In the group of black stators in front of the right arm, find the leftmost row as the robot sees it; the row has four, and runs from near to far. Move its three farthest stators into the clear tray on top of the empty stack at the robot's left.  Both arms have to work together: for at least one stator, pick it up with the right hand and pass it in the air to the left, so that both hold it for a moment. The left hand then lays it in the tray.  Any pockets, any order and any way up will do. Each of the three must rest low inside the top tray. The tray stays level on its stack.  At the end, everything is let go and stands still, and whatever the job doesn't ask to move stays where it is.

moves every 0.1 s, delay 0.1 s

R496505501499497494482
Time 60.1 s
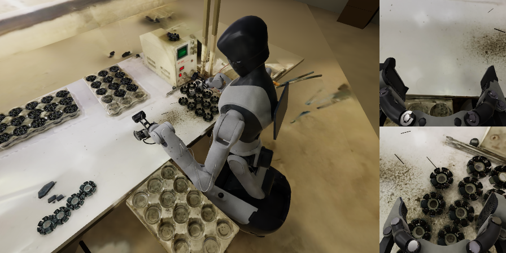C552 R504757546424558529537502593121e615752496 L431724421444561556570500571121e517732347

R491509502499494489482
R486508504500492487488
R485509505499491485500
R484510506499491484500
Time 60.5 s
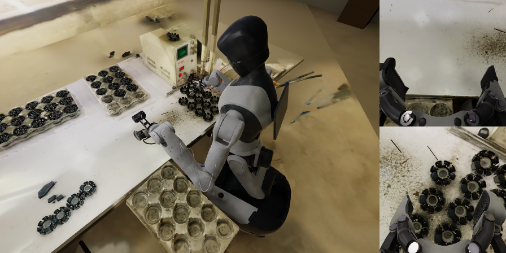C552 R501762546433571521528499596103e607752504 L431724421444561556570500571121e517732347

R484509506500491484500e470485542
R484509505499490484500e477478552
R486510509500491483500
R487510511501491483500
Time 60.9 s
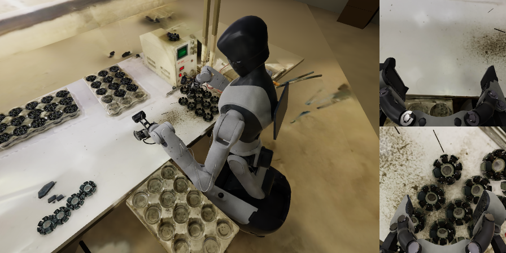C552 R495767545449585509514498599103e596745521 L431724421444561556570500571121e517732347

R490511513502491483500
R489510513502492483500
R488510511501491483500e464452531
R487511512501491483500
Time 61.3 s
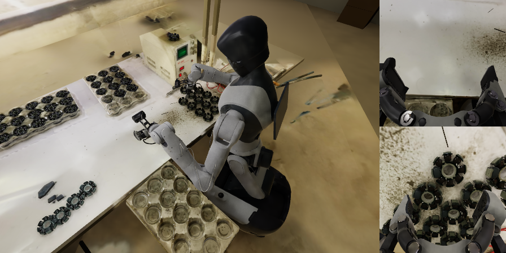C552 R490773546470595501499498600103e586729539 L431724421444561556570500571121e517732347

R487511513501493485500
R489506505500495490500
R493506502500497495500
R496508501500499497500
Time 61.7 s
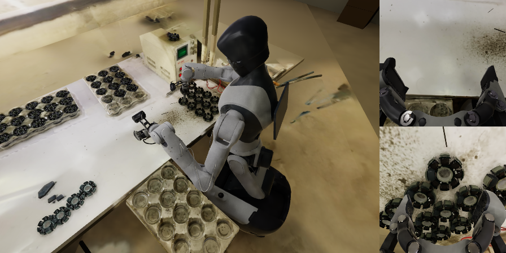C552 R486777550488599499489499599103e572717542 L431724421444561556570500571121e517732347

R498510500500499498500e493487503
R497507500500499498500e494485505
R500505507502499498500
R498505504501499498500
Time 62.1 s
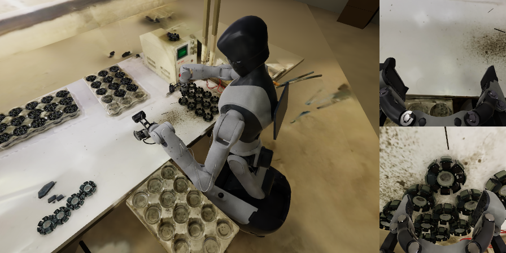C552 R486781550491600499488500599103e569713543 L431724421444561556570500571121e517732347

R498506499
R498506499500499499500e493491500
R498504500e496491502
R500500505
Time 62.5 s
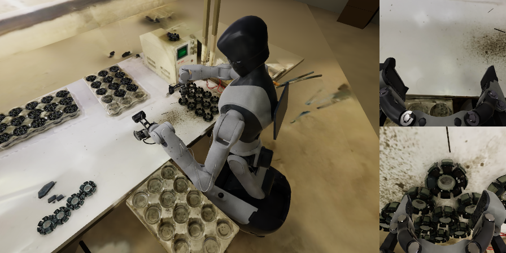C552 R485783549493600498486501599103e567712542 L431724421444561556570500571121e517732347

R500499503
hold
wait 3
R500510500
R500520500
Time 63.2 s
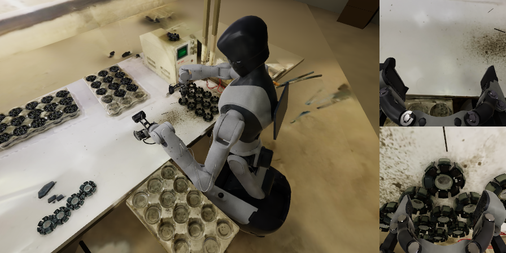C552 R485784550492600499486500599103e567711542 L431724421444561556570500571121e517732347

R502530498
R502532497
R502524497
R502515498
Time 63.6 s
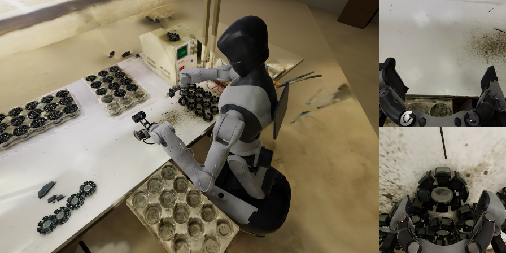C552 R485795550493600499487500599103e566713540 L431724421444561556570500571121e517732347

R500506498500500499460e496496500
R501503498500500499460e497495501
R499499501501499500460
R499499501500500500460
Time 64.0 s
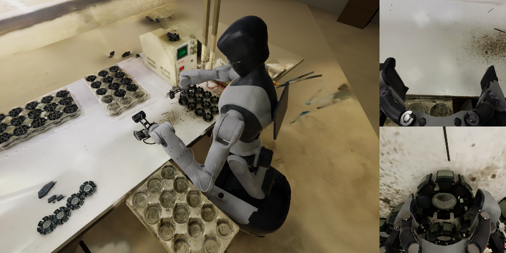C552 R485797549493600499486500599091e565713539 L431724421444561556570500571121e517732347

R499499501500500500460
R499491500
R499482499
R498471501
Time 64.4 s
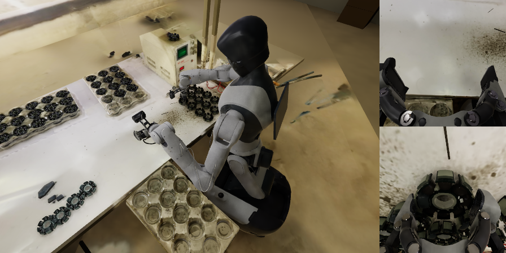C552 R486795549494600499486500599091e565712540 L431724421444561556570500571121e517732347

R498465502
R497476502
R497489501
R499498501
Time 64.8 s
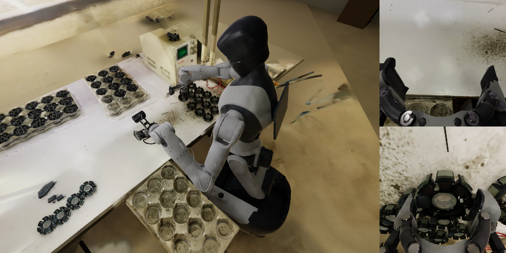C552 R486786549494600499486500599091e567710543 L431724421444561556570500571121e517732347

R499498500
R499498500
R499498500
R499498500
R499498500
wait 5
R499497491498497504490 L505503503502502497487
R498494481496493509490 L509506505505503495487
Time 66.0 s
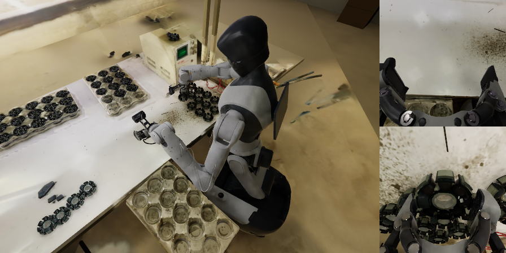C552 R485785549492600498486501599091e568710543 L432724421445561557571499570119e518732347

R499492473493490512490 L513509507507504492492e506493486
R501492470492489513490 L515511508508505490500e507490481
R500491469492489514490 L516514506507506490500
R500491468492488514490e526502511 L516513507508506490500
